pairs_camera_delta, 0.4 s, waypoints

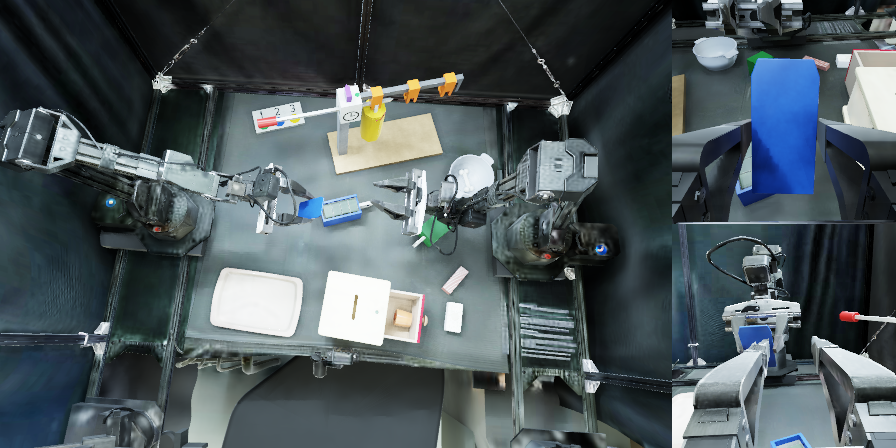R 89 -68 880, -90 -21 -38, 12 -96 26, 33. L -61 -34 901, 92 21 33, -13 96 -25, 43. Camera 1054, 0 -27 -96

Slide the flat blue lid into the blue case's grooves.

R: position x=+0 y=+1 z=+0 rotation rx=+0.1 ry=+0.0 rz=-0.2 grip=+1 | L: position x=+38 y=-29 z=-42 rotation rx=-3.0 ry=+19.5 rz=-6.1 grip=-43
